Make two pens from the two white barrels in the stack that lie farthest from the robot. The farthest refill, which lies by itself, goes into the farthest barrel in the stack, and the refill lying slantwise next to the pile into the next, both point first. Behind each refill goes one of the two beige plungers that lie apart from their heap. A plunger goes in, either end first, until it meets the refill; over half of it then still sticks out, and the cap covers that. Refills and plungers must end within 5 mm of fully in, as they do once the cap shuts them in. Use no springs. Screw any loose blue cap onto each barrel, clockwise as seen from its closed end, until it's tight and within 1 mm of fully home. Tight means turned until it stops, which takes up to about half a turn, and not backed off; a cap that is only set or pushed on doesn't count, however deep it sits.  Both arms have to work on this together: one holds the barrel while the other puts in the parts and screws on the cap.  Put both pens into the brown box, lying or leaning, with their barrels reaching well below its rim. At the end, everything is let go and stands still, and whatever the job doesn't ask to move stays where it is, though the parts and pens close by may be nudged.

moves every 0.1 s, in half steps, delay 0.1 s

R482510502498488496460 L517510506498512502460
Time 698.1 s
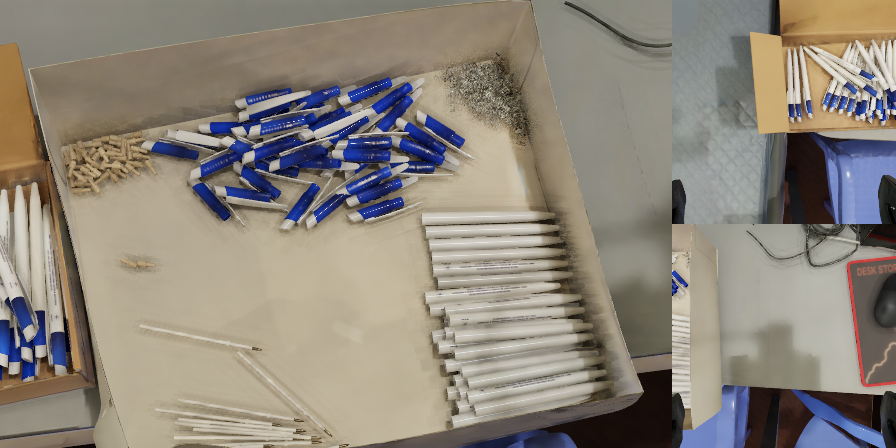C573 R577642306490589544598501520098 L391642268491589545598500520098

R465520504495478493460 L533520512496524504460
R433538509491456487460 L566538523491546507460
R410554515488440483460 L585546531489562511460
R387570518486424476465 L606556541486580515468
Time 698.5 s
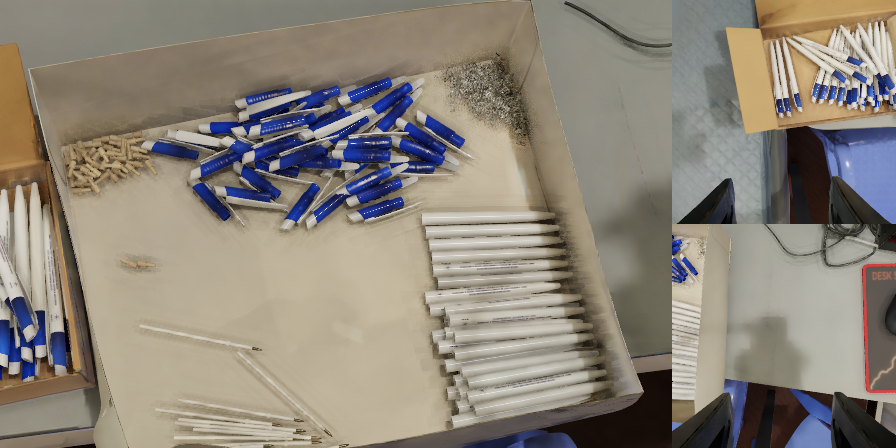C573 R570645306487591540594499533040 L399647269497591542600501506039

R377576521487414472485 L616564546486590519488
R371578523487408470500 L621572551484596518500
R371578523487404470500 L624574549484598518500
R371574523487404470500 L621572551486598519500
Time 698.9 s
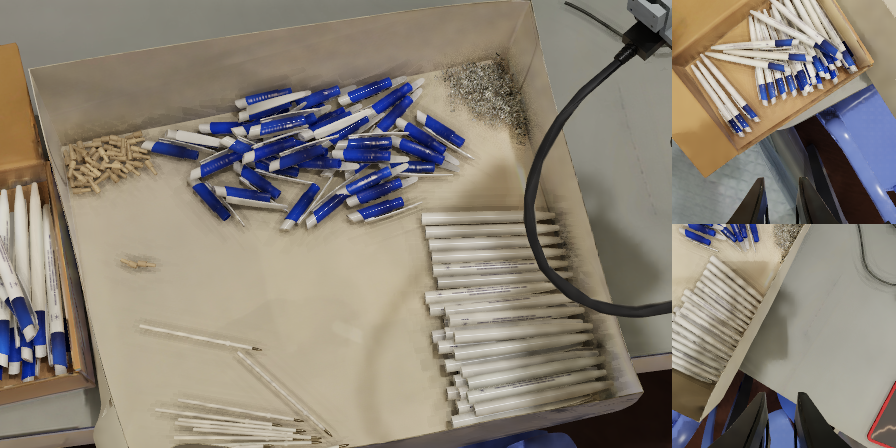C573 R549659309485596523570494571016 L419658276508595531591505459017

R369564524491402473500 L624572549486600519500
R371568523491402473500 L624568549486602517500
R380578518487402472500 L625560553488602515500
R436604517484426476500 L625556551489602513500
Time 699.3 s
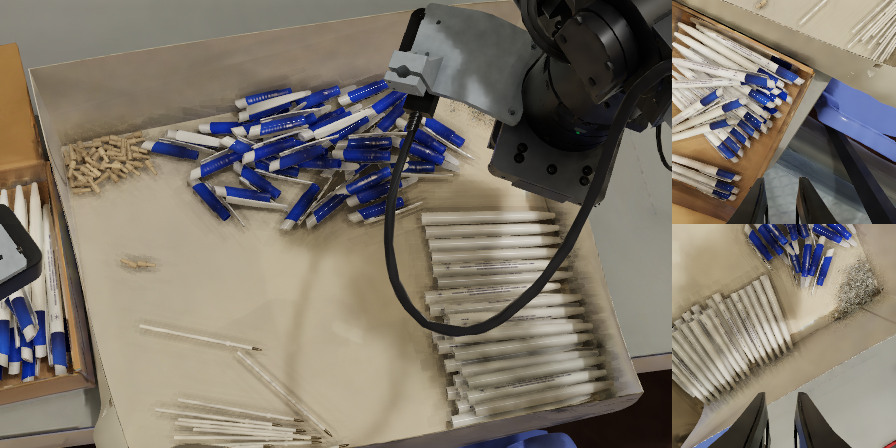C573 R526671313491599509526493596016 L441673283512599512557504418017

R488624519482450480500 L626558547487604513500
R528624517486472484500 L617568536484600514500
R538618522491486491500 L608578527480596514500
R528604521496492496500 L568590507483570512500
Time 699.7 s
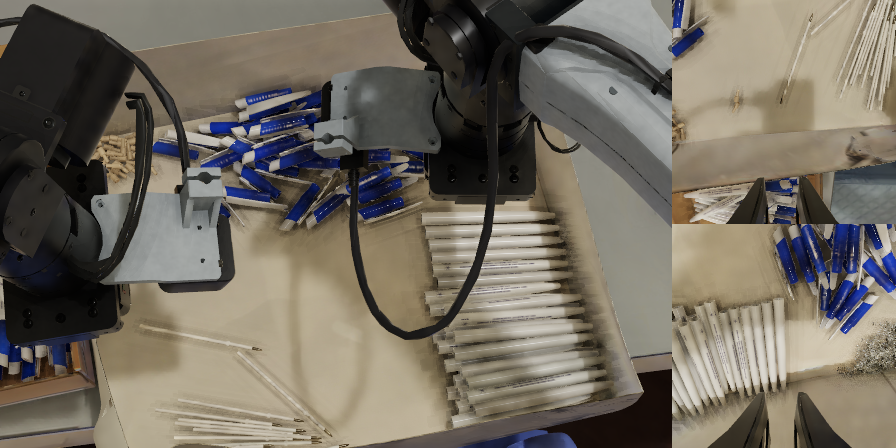C573 R521690316499600500500500600016 L463685293509600502509501400017

R516590518498492498500 L533596495487546509500
R506570515500494500500 L504588484489524507500
R505556509 L497582494496512504500
R506538505 L500568500498508500500
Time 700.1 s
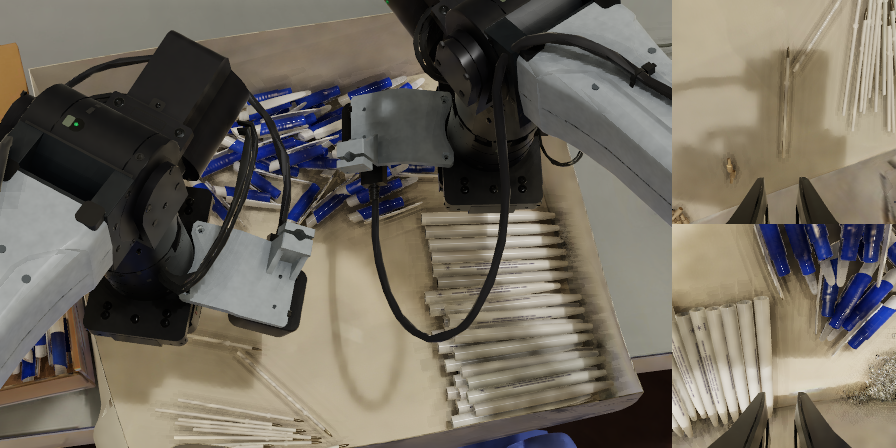C573 R524703318500600500498500600016 L470699293504600494486494401017

R506524501 L500558500
R506516497 L502536502
R509516493494498497500 L502522500
R511516491492498495500 L498514496
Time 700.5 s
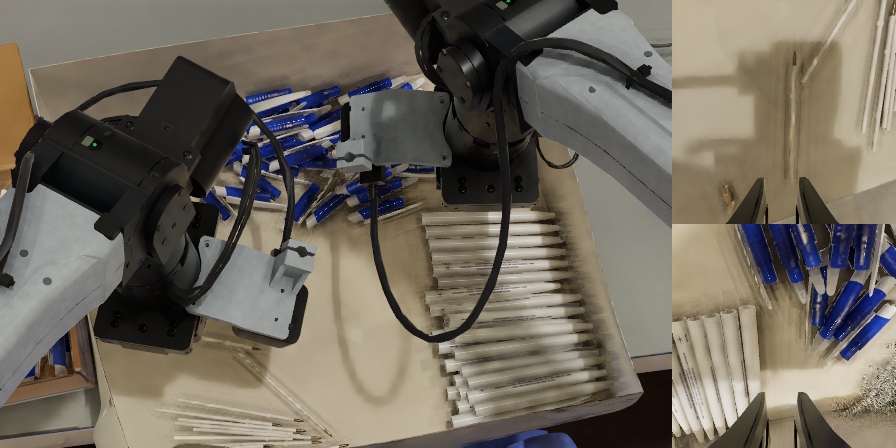C573 R523705320499600502498498600016 L470706293505600495484496401017

R511516489492498495500 L497514490494502501500
R511514489492498495500 L495512487494502503500
R509508489494498497500 L495512487494500503500
R507504491 L495508489494500501500
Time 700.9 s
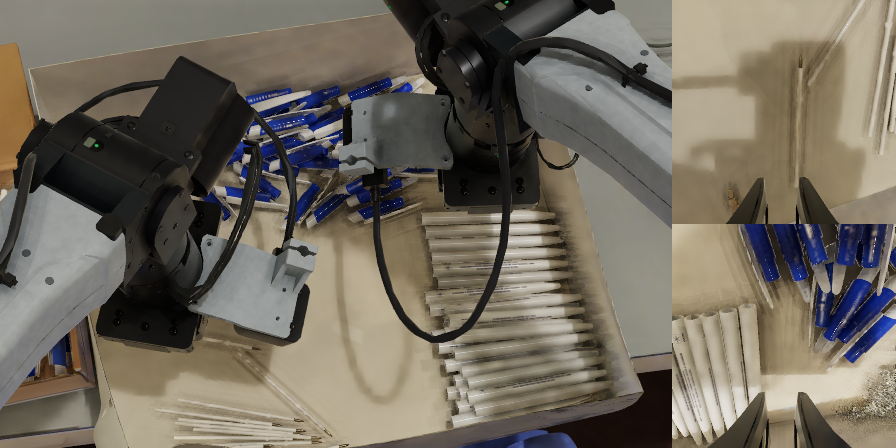C573 R524706319500600500497500600016 L470707294505600495483496401017

R503500494 L497504492
L497500494
L499498494
L498498496
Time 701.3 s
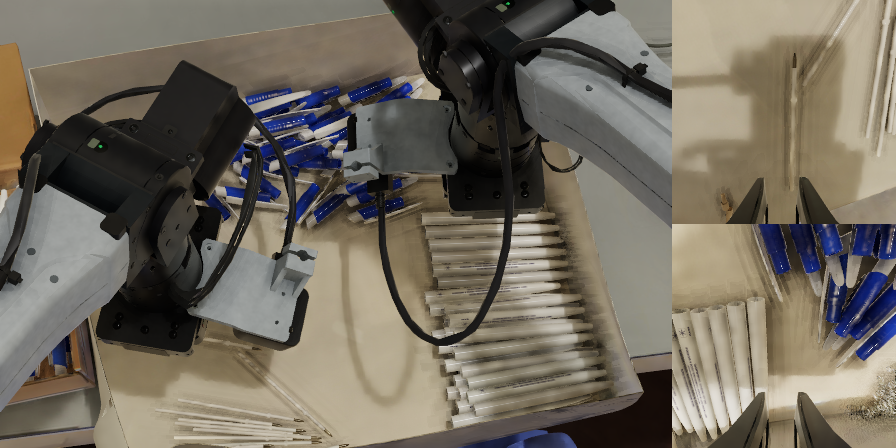C573 R525707318501600499497501600016 L470708293504600494483495402017

hold
hold
hold
hold
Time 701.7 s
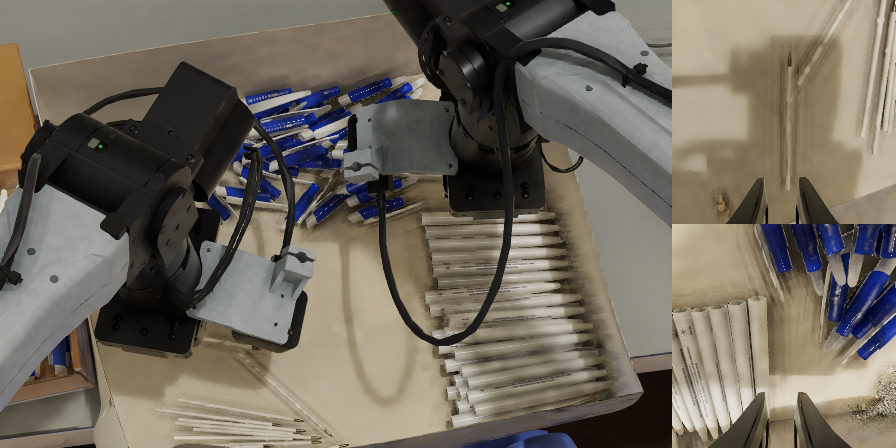C573 R525707318501600499497501600016 L470708293504600493483494402017

hold
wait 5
R500506498492502499500 L504510498
R505514494484502498500 L509520495500502500500
R509522491478502498500 L511532491
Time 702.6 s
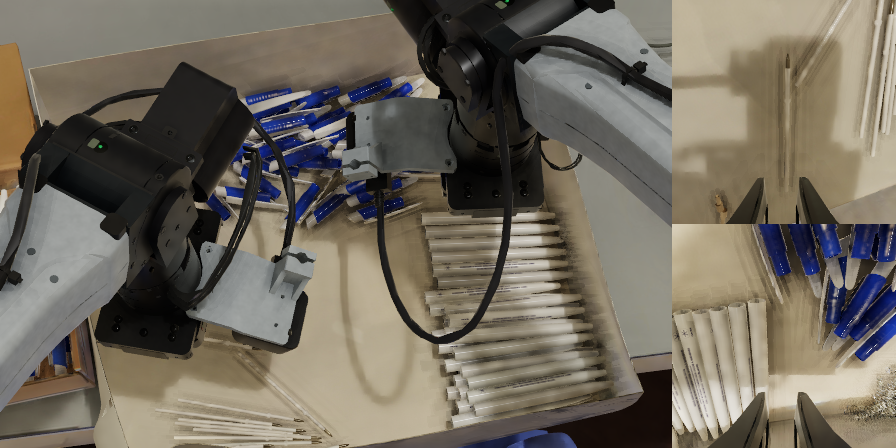C573 R524707319500600497497503600016 L470709292504600492483493402017

R516528486472500497500 L519536492
R516526482470500497500 L519538496
R512522481472500499500 L518536502
R510516479476498499500 L518532504
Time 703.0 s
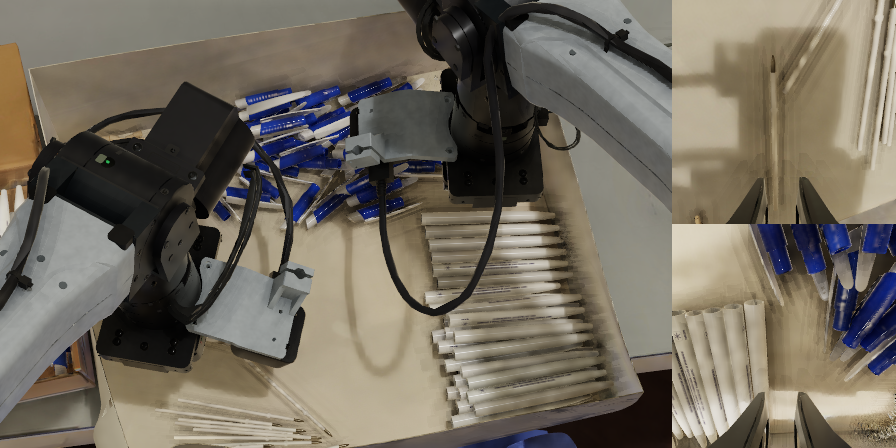C573 R526711319501599485498515599016 L469714290503600491483492402017

R510514477478498500500 L518526504
R510514479476498497500 L516522504
R512516483478500498500 L514518501
R510512483482500498500 L514518501
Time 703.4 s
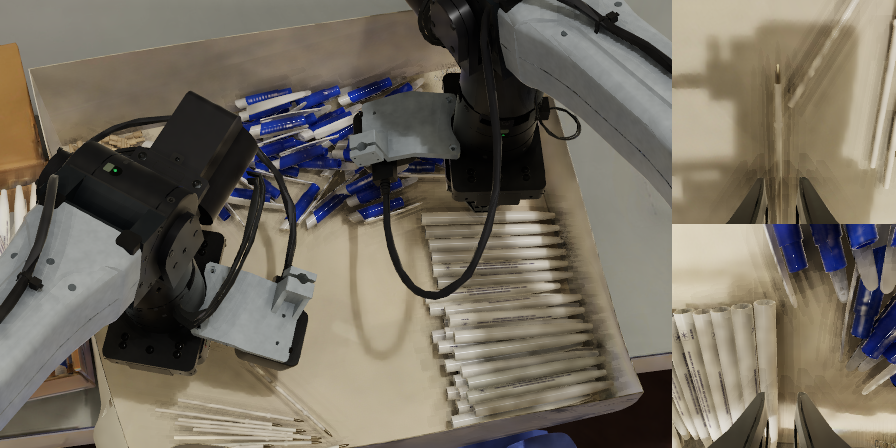C573 R526713318500597477497523597016 L470716291504600492483492402017

R512508481486500499500 L512520499
R508502485492500499500 L512520499
R505502488494498499500 L512522499
R505502490494500497500 L514518499
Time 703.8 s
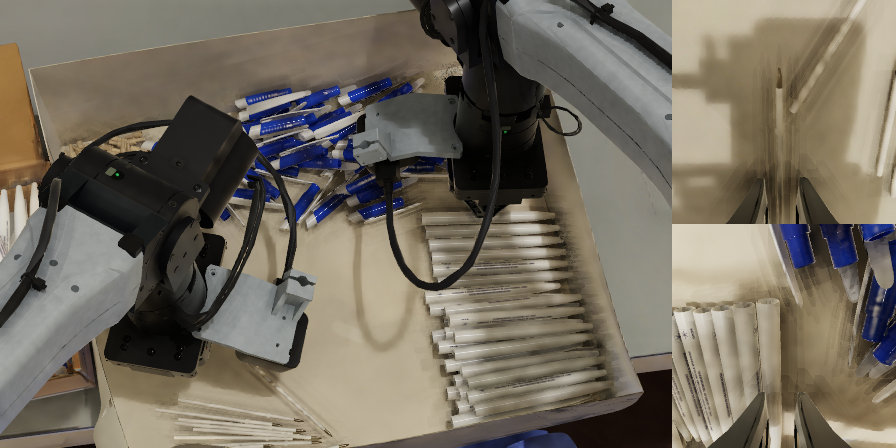C573 R527714317500596474498526596016 L470718291504600492483493402017

R507502491 L514516499
R505502490 L514516499
R505502494 L514516501
R502502496 L514516501
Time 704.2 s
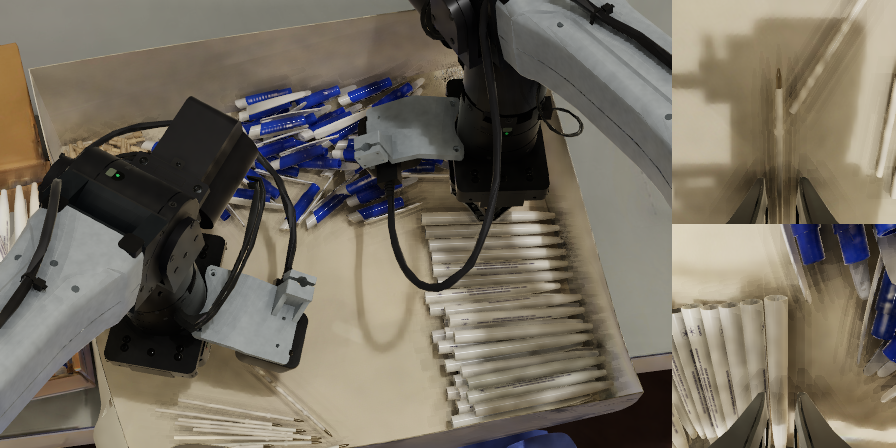C573 R527713316501596472498528596016 L470718291504600492483493402017

R502504498 L514516499
L512516499
L512516499
L512516499
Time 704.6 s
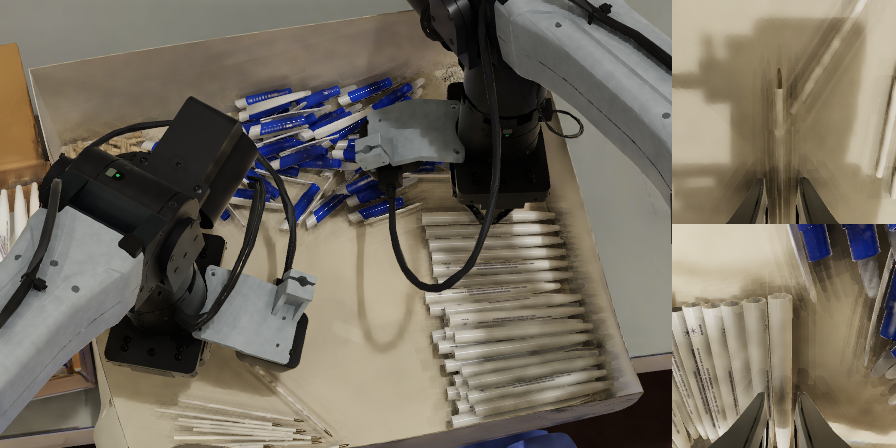C573 R527714316502596471498529596016 L470718291504600492483493402017

L512516497
R500500502 L512516499
R500502502500498500500 L512516499
R500508504 L512516499
R500510504 L512516499
R501510506502498500500 L512516499
R501508512506498501500 L512516499
R498506516512498501500 L512516499
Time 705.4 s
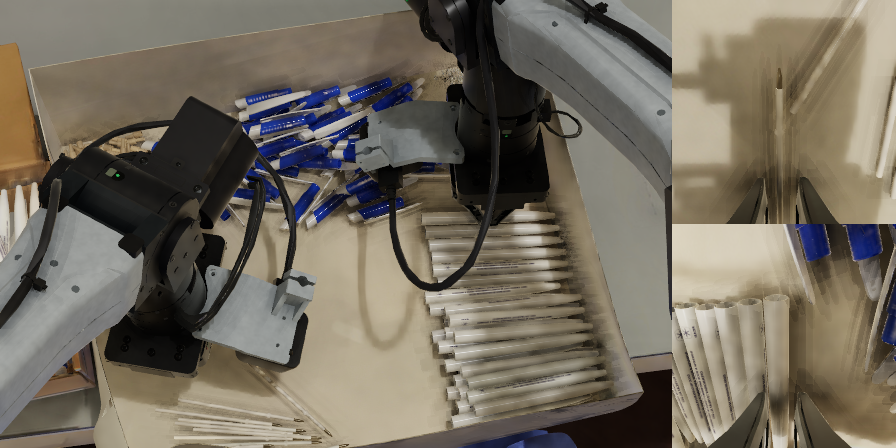C573 R528715316502595470497530595016 L470718291504600492483493402017

R498506518518498502500 L512514499
R501506514524498501500 L512516499
R500504516532498501500 L512516499
R498500518538500500500 L512516499
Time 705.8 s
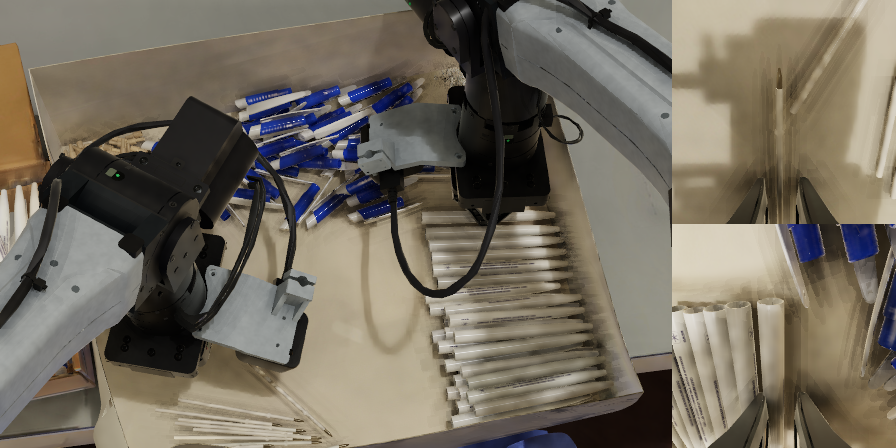C573 R528716316500596474497526596016 L470718291504600492483493402017

R498502520542500498500 L512516499
R498504520540500498500 L512516499
R498508520538502498500 L512516499
R498506520528504499500 L512516499
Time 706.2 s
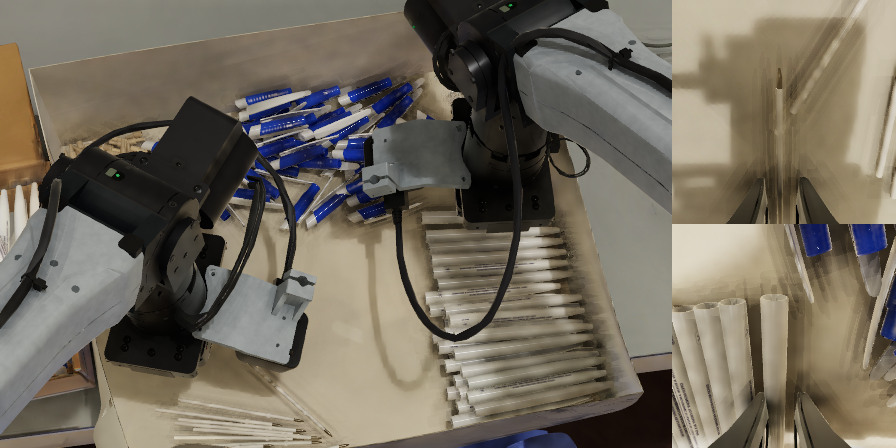C573 R528717316499599489495511599016 L470718291504600492483493402017

R496504520520504498500 L512514499
R496504518516504500500 L512516499
R498504516514502497500 L512516499
R498504516514502497500 L512516499
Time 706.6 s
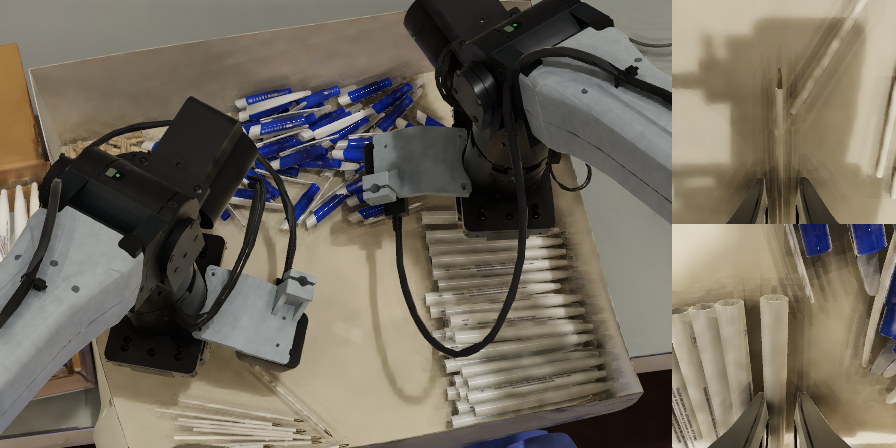C573 R528717316499600492496508600016 L470718291504600492483493402017

R498504516512502497500 L512516499
R498504516512502497500 L512516499
R498504516512502499500 L512516499
R498504516512502499485 L512514499502502500483
R498504516512502499485 L512516499502502500483
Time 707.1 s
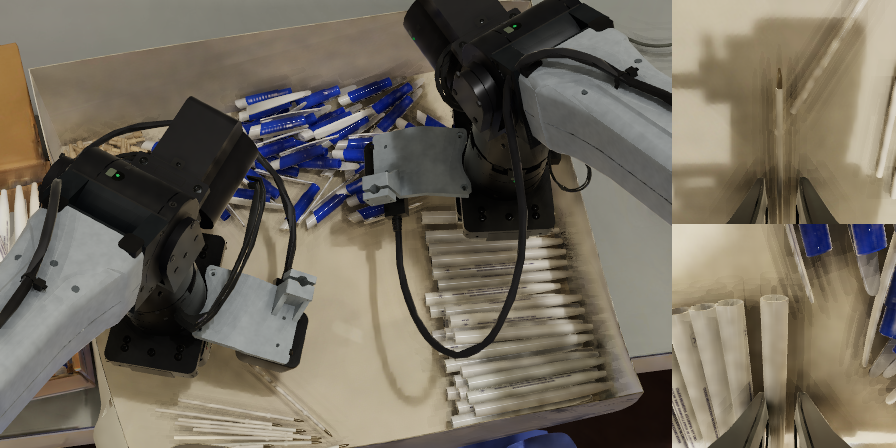C573 R528717316500600493496507600012 L470718291504600492483493402011

R499504510510502497493 L509514493
R501504506508502499493 L507514493
R499504506508502499493 L507514493
R499502506508502499493 L507514493
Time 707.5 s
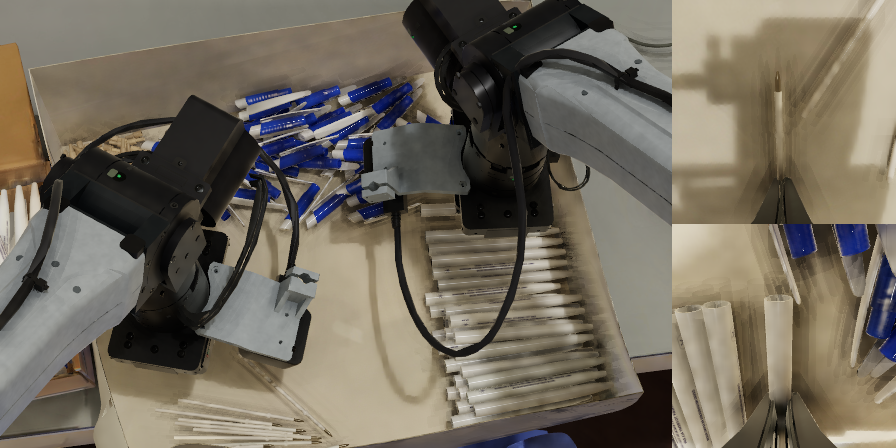C573 R528717317500600494496506600008 L470718292505600494483494402001

R499484506508502499493 L507496493
R499464506508502499493 L507476493
R495424506508502499493 L507436493503504506499
R489384505508502499493 L507396493509504511499
R469346493503500512493 L504352502535510528499
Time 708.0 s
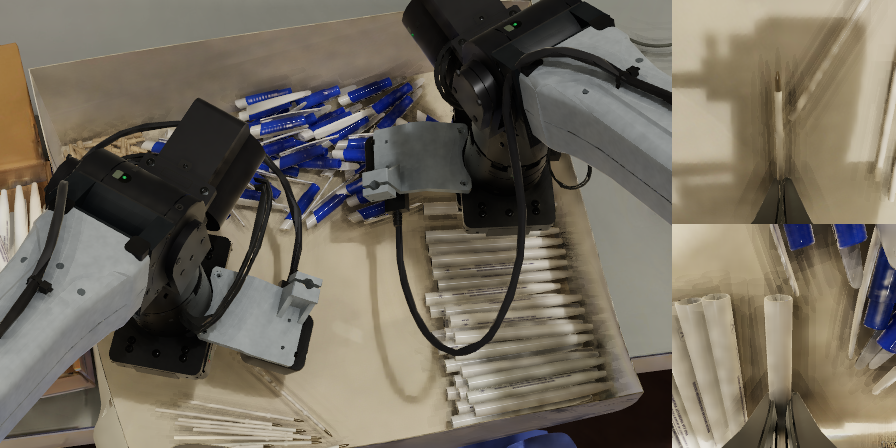C573 R528715318501600495496505600008 L471716290503600492481493402001

R453328473497496524493 L495320508562516543499
R424360436481490550493 L487300507579520557499
R401398407464484571493 L481292512588520562499
R387428392455480586493 L470302519590516564499
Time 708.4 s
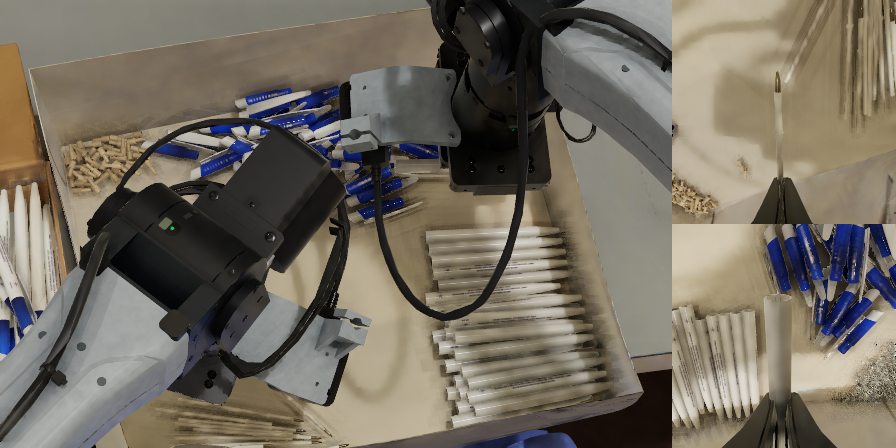C573 R520694317487599494494505600008 L475696288485598517469511406001

R377438393454478594493 L461308526592512566499
R377436403458478592493 L463314526588512562499
R378426419466480591493 L465312526587510555499
R392424436475484584493 L471320523580510547499
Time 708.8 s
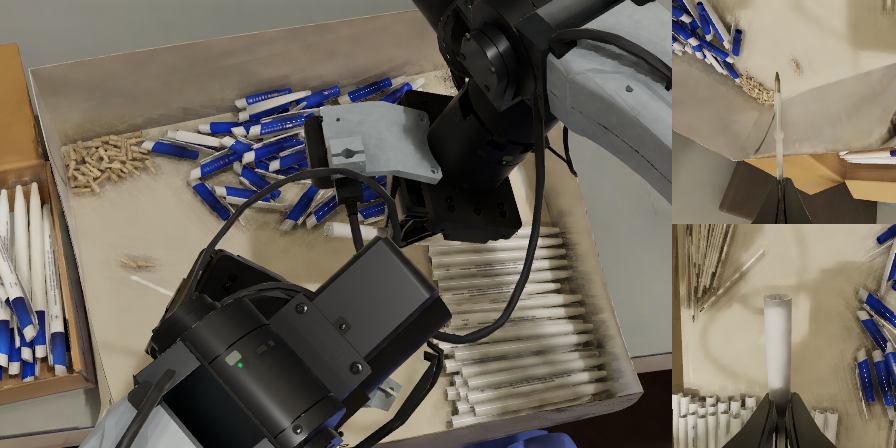C573 R504690301450580466479527594008 L474674289462573556448534421001

R407428444480486574493 L474330519574510542499
R428434456486490561493 L486376515559508532499
R443436468491490551493 L501420510548504525499
R460444478496494538493 L509452509535500514499
